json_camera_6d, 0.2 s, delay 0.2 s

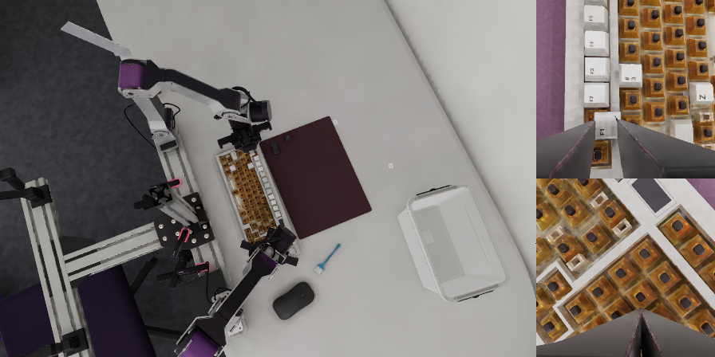R 10 209 1150, 8 -1 100, 95 31 -7, 0. L -55 -91 1203, 19 51 84, -94 35 -1, 14. Camera 1201, 0 -24 -97
{"right": {"position": [0.010, 0.209, 1.150], "rotation": [0.304, -0.952, -0.034, 0.949, 0.306, -0.074], "gripper": 0.000}, "left": {"position": [-0.055, -0.091, 1.203], "rotation": [0.299, 0.785, -0.543, -0.935, 0.353, -0.005], "gripper": 0.014}}

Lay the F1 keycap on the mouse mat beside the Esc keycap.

{"right": {"position": [0.010, 0.211, 1.152], "rotation": [0.304, -0.952, -0.028, 0.949, 0.305, -0.072], "gripper": 0.000}, "left": {"position": [0.022, -0.115, 1.204], "rotation": [0.328, 0.772, -0.545, -0.933, 0.356, -0.056], "gripper": 0.000}}
